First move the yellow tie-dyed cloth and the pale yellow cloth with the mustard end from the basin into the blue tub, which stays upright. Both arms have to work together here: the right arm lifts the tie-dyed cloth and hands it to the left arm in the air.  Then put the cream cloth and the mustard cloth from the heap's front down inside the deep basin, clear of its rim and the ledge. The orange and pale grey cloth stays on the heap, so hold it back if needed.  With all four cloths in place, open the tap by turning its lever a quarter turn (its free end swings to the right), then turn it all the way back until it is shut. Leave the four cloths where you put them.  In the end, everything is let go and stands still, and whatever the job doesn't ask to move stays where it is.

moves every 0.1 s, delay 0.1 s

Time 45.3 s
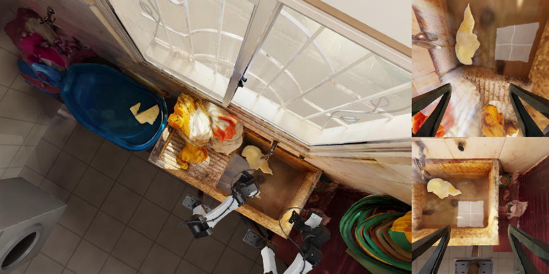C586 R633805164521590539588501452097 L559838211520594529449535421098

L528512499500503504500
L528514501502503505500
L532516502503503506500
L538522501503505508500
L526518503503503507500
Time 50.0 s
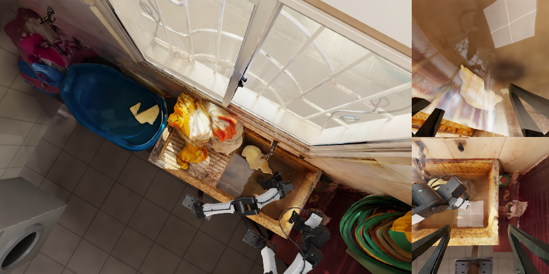C586 R633805164521590539588501452097 L609884210498594533418517446098

L502523516
L502519514
L502518514
L499514512
L499512511
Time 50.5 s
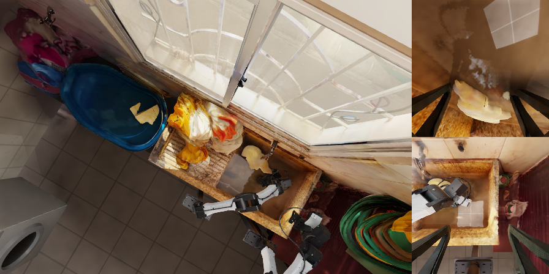C586 R633805164521590539588501452097 L609894213498594533418517446098

L500510510
L500510510
L499510511
L499510511
L500507510
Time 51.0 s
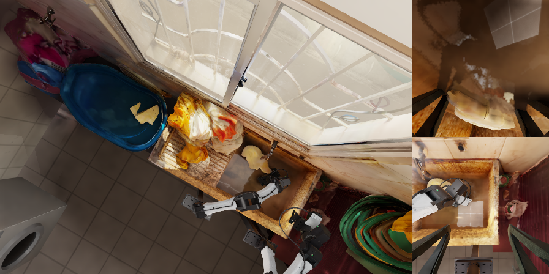C586 R633805164521590539588501452097 L609898215498594533417517446098

L500506509
L500506508
L500505508
L499504508
L499502508499498499460
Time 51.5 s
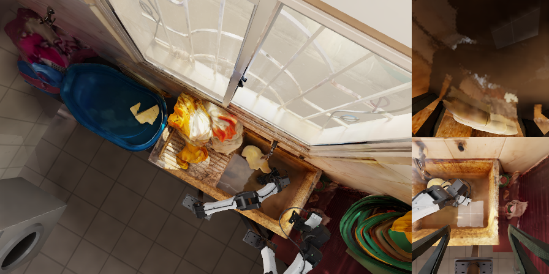C586 R633805164521590539588501452097 L609899215498594533417517446098

L499502508499498499460
L499502507499498499460
L497504506499498500460
L496504505499498500460
L494506503499499501472
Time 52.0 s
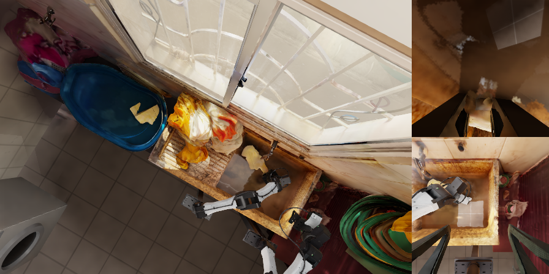C586 R633805164521590539588501452097 L611898217500594534418519446025

L493506502499499502479
L493506502499499502479
L494505502499499502479
L494505502
L495505502
L495505502
L495505502
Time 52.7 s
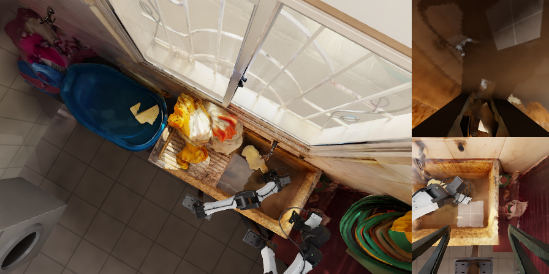C586 R633805164521590539588501452097 L611898217500595533418519446022

L495505502
L495504501
L495504501
L495504501
L495504501
L495504501
L495504501
L495504501
L495504501
L495503501
L495502499
L495500496
L493493487
L491486477
L488476469499498499490
L491465463499496495490
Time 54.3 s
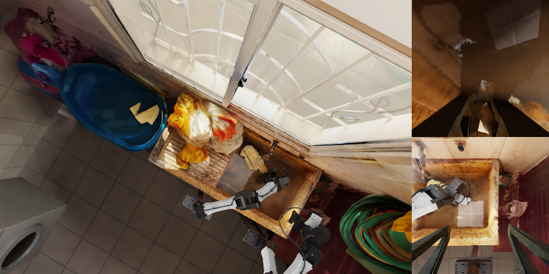C586 R633805164521590539588501452097 L608899215498595532418517445022

L497451465497493487490
L505437469496491479490
L507426473494488474490
L508423472492486472490
L506420473492485473490
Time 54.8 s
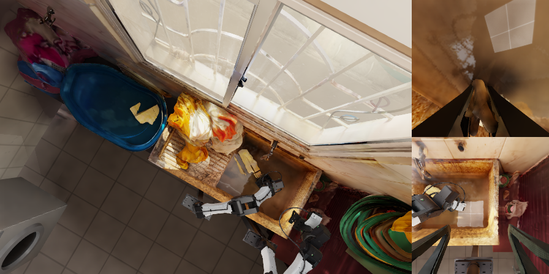C586 R633805164521590539588501452097 L598891208504596528424521438022

L504417475492485473490
L510431481494489478490
L508426481496490480490
L505419476497493482490
L509424478498496482490
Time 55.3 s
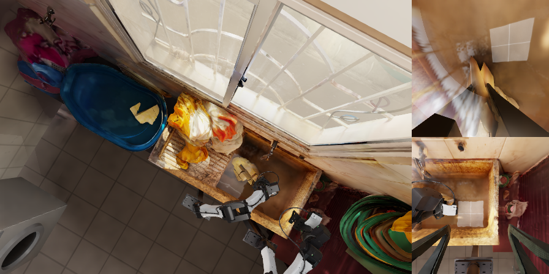C586 R633805164521590539588501452097 L591876204513596524439527426021

L509417476499496481490
L505413473499496481490
L508423476500498483490
L509415475502498480490
L515430480503500481490
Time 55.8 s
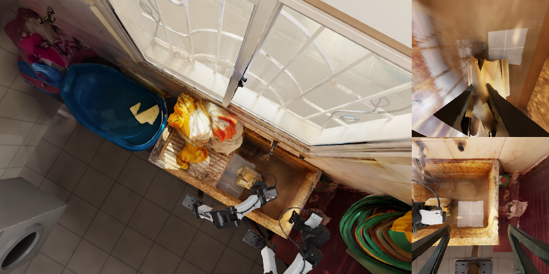C586 R633805164521590539588501452097 L584859199515597521447525419021

L506418479504499481490
L510429483505500482490
L505416483508498479490
L508428488509499480490
L500416489512496478490
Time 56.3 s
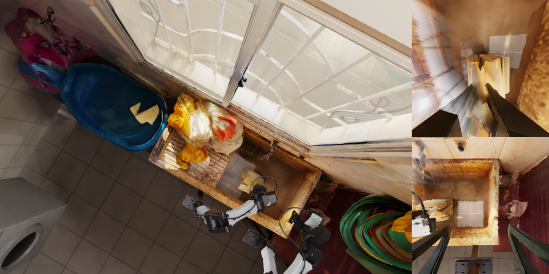C586 R633805164521590539588501452097 L582846195520596521452528417021

L503429491511498481490
L497417492514496478490
L502429493513498479490
L497416493516495476490
L499428494514497479490
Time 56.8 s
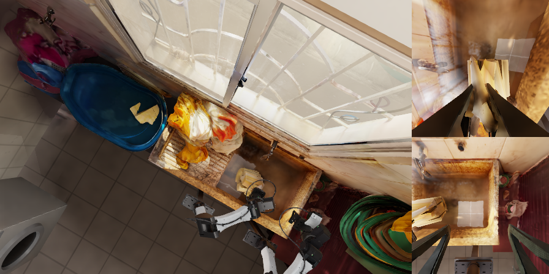C586 R633805164521590539588501452097 L578832194527591530461539417021

L494421495515495478490
L491416498517494477490
L493424497515495479490
L498429498514496479490
L500435499513497480490
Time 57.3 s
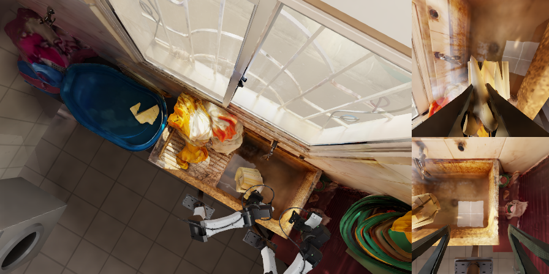C586 R633805164521590539588501452097 L574820194532586540469550419021

L503440497511499481490
L504441496510500481490
L504443496509500482490
L505444495509501482490
L505444495509501482490
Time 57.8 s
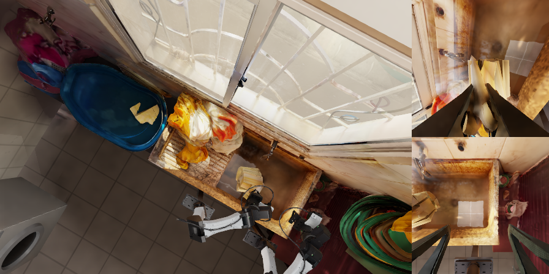C586 R633805164521590539588501452097 L573818194532584543472552420021

L505444495509501482490
L504447499508500483490
L503456503507499486490
L500470503505499490490
L499486501502500496490
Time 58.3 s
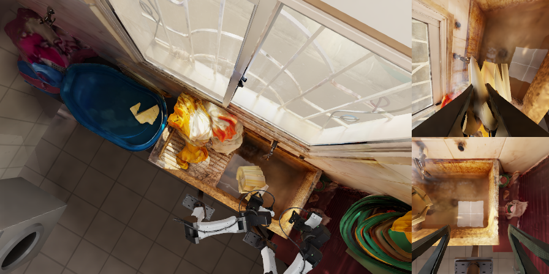C586 R633805164521590539588501452097 L574807193543576549478561424021

L500498498
L501502497
L501502498
L501502499
L501502499
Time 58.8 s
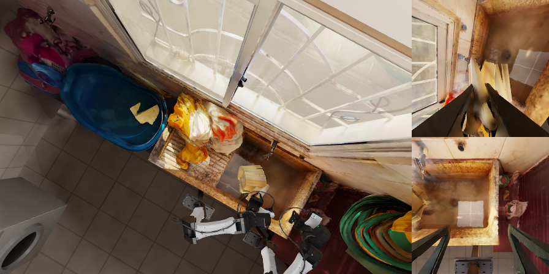C586 R633805164521590539588501452097 L574804193545574550481563425021

L501503499
L501503499
L500503499
L500502500
L500502500
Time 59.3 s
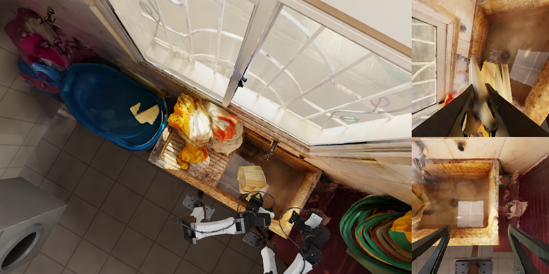C586 R633805164521590539588501452097 L574804193545574549480562424021

L500502501
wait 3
L497500501500499499490
L494497502500498498490
L482489506499493493490
L470481510498489488490
L456474515497484484490
L447474519496482483490
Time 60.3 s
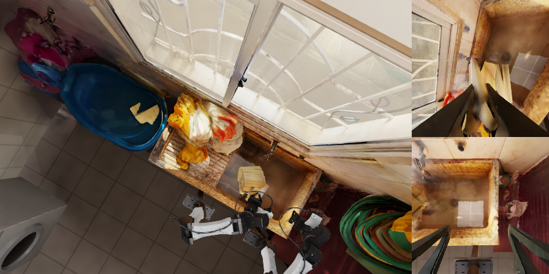C586 R633805164521590539588501452097 L571799194549571550488563423021

L448481518495482485490
L453488517495482486490
L463496512495486489490
L464500511495486490490
L463501512495486490490
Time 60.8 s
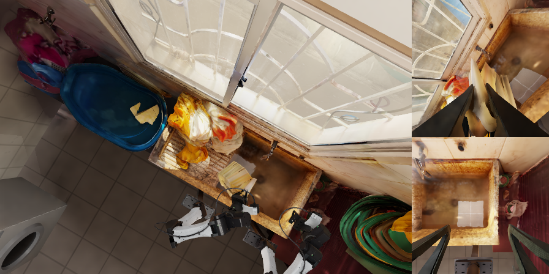C586 R633805164521590539588501452097 L553787201552561560520560422019

L468502511495488491490
L468502511496488491490
L467503511496488490490
L470505509496489491490
L469503510496489490490
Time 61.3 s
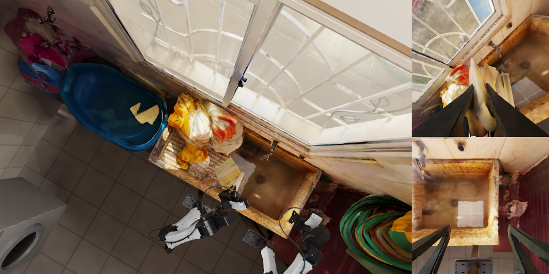C586 R633805164521590539588501452097 L538782207548554569543554428019

L469503511496488490490
L474505510495490491490
L475504509495491489490
L475504510495492488490
L480504508496494488490
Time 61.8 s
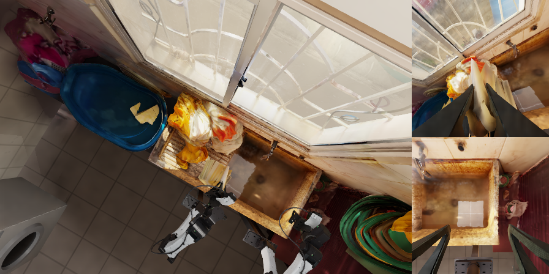C586 R633805164521590539588501452097 L522777213537548579565547441019

L482504508497495489490
L481504511498496489490
L481505511498496490490
L481505513501497491490
L483506514502498491490
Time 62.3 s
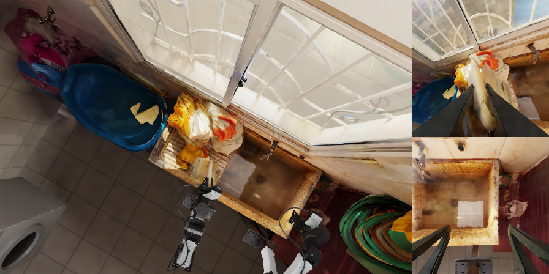C586 R633805164521590539588501452097 L505775219522544587583539459019

L482507515503498491490
L481508516503498491490
L480508517503498491490
L480508518503498491490
L479509520503497491490
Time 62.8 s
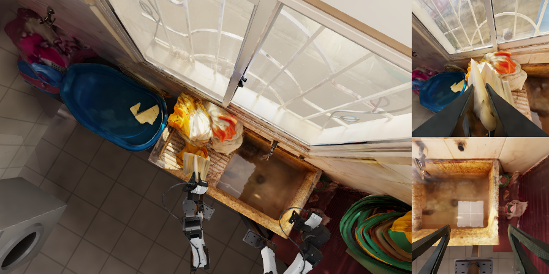C586 R633805164521590539588501452097 L489773226507536593592535480019

L478510521503496491490
L476510521503495490490
L475509521504494489490
L473510521504494489490
L473510520504493489490
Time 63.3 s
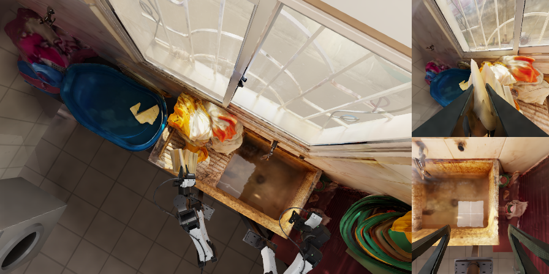C586 R633805164521590539588501452097 L474772234491529595595532499019

L472511520504492489490
L470511520504492489490
L467511520504490489490
L466513521504490489490
L466513521505491490490
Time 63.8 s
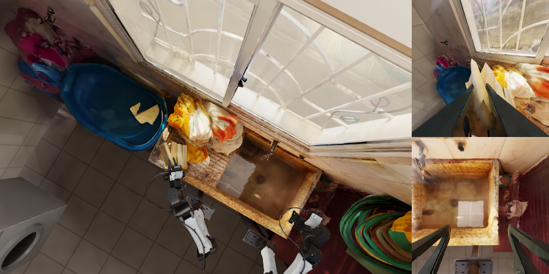C586 R633805164521590539588501452097 L458772243477523594595525517019

L466514521505492491490
L478513513504496492490
L478514513504497493490
L476512516506497494490
L470513521506496494490
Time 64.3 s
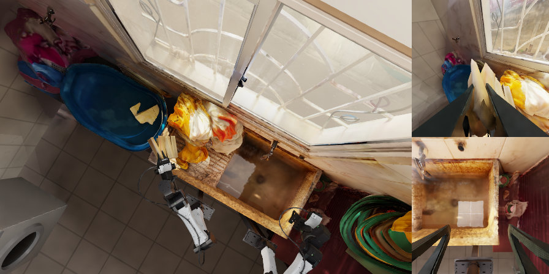C586 R633805164521590539588501452097 L444773251465519592593519531019

L479516515503498493490
L478514515504498494490
L475504516508498495490
L471502520509497496490
L479502514507498495490
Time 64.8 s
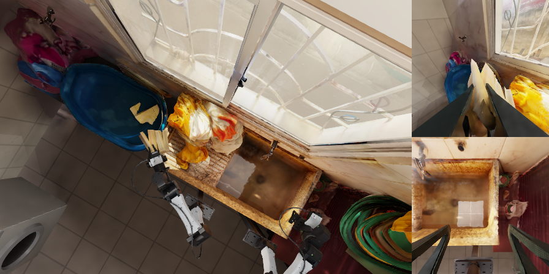C586 R633805164521590539588501452097 L432780259458517589591515540019

L478496515508498496490
L474485517511497498490
L468482520513497499490
L477483514511498499490
L476487514510497498490
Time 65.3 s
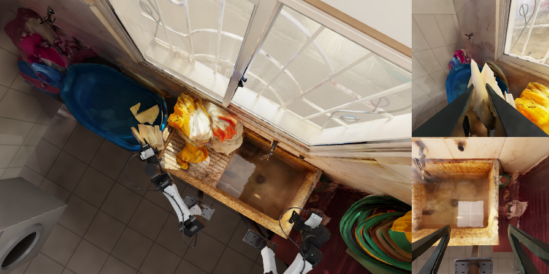C586 R633805164521590539588501452097 L419785266451515586587511548019

L474486517511497498490
L468484521513496499490
L476484514511498499490
L475487513510498498490
L472486516511498499490
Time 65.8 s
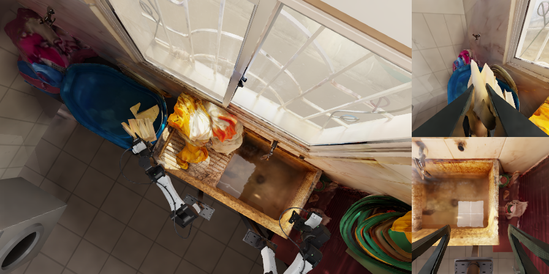C586 R633805164521590539588501452097 L407789274444512582583507555019

L468484520513497500490
L477484514511498500490
L477488513510499500490
L474489515511499501490
L469490519511499502490
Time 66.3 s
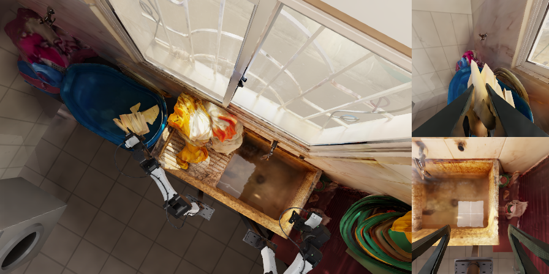C586 R633805164521590539588501452097 L395793281439508579579504561019

L478491512509500501490
L478493512509501501490
L475491515510501502490
L471489519511501503490
L479488513510501502490
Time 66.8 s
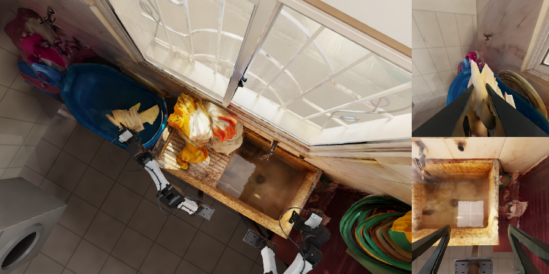C586 R633805164521590539588501452097 L383799289435505576576504565019

L478490513510501502490
L475489515510501502490
L471490518511501503490
L479488512510502502490
L478492512509502502490
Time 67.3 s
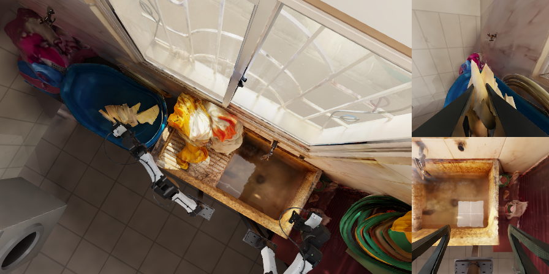C586 R633805164521590539588501452097 L371806296432501574574503568019

L475493514509502502490
L472494517509501503490
L481491511508502502490
L485499507507502501490
L487503507506502500490
